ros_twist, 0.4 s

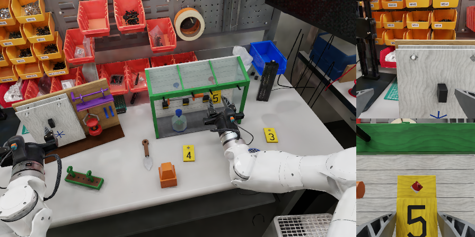R 668 -167 141, 98 13 18, 13 -99 -1, 41. L 505 438 211, 93 33 -16, 33 -94 0, 82. Camera -8 10 774, 69 -3 -73, -8 -100 -3

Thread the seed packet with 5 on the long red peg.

right_twist: {linear: {x: 0.012, y: 0.000, z: 0.003}, angular: {x: 0.00, y: -0.02, z: 0.00}}
right_gripper: {position: 0.000}
left_twist: {linear: {x: 0.000, y: 0.000, z: 0.000}, angular: {x: 0.00, y: 0.00, z: 0.00}}
left_gripper: {position: 0.083}
